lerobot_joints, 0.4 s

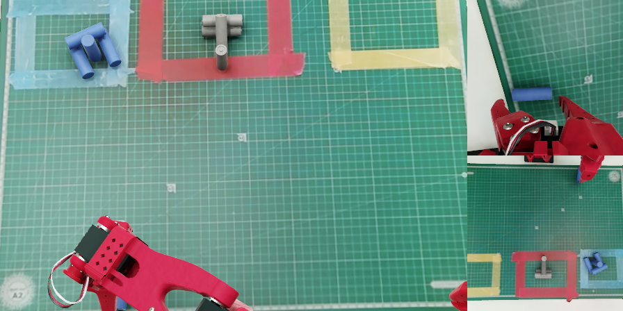R joints -56 -10 34 66 118, 84 139 38, 1 1 -100, 99 -14 1, 58. Camera -10 1 871, 26 1 -96, 0 -100 -1
{"j1.pos": -56.5, "j2.pos": -10.1, "j3.pos": 33.7, "j4.pos": 65.8, "j5.pos": 118.1, "grip.pos": 51}

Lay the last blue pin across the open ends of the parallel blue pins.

{"j1.pos": -57.1, "j2.pos": -9.5, "j3.pos": 34.2, "j4.pos": 65.3, "j5.pos": 119.0, "grip.pos": 52}
